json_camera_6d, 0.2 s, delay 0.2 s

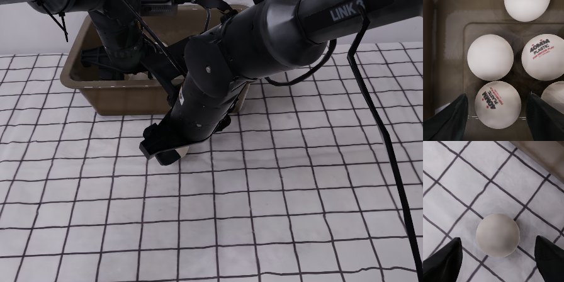R -44 2 556, -26 38 89, 75 -50 43, 61. L -122 -103 661, 2 36 93, 100 -2 -2, 50. Camera 443, -3 -69 -73
{"right": {"position": [-0.044, 0.002, 0.556], "rotation": [-0.606, -0.780, 0.158, 0.753, -0.498, 0.431], "gripper": 0.061}, "left": {"position": [-0.122, -0.103, 0.661], "rotation": [-0.010, -0.931, 0.364, 1.000, -0.018, -0.017], "gripper": 0.050}}

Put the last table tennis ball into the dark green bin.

{"right": {"position": [-0.056, 0.003, 0.576], "rotation": [-0.604, -0.783, 0.150, 0.752, -0.497, 0.432], "gripper": 0.047}, "left": {"position": [-0.136, -0.120, 0.622], "rotation": [0.022, -0.938, 0.347, 0.999, 0.007, -0.044], "gripper": 0.050}}
